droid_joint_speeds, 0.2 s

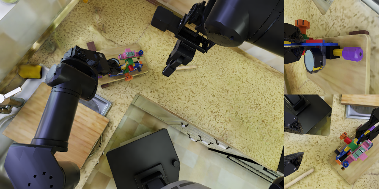R joints 48 -161 -49 -73 -105 71 33, 501 -157 276, -2 14 -99, 71 -69 -11, 42. L joints -83 14 -93 -40 -139 -15 63, 610 1 130, 0 -60 -80, 100 1 0, 6. Camera 363 79 799, 13 -20 -97, -36 -92 14

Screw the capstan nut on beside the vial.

[0.00, 0.00, 0.00, 0.00, 0.00, 0.00, 0.00, 0.53, 0.03, -0.09, -0.02, 0.16, -0.05, 0.08, 0.07, 1.00]
